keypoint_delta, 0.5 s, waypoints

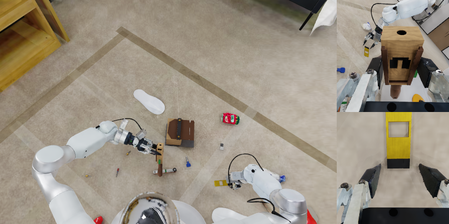R 424 1519 215, -17 98 0, -6 -1 100, 58. L -22 1162 316, 92 20 -33, -13 -66 -74, 44. Camera 1531, 2 90 43, 100 -2 0

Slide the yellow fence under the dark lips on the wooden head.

R499500498498499550504500450 L500500500506529532494471467
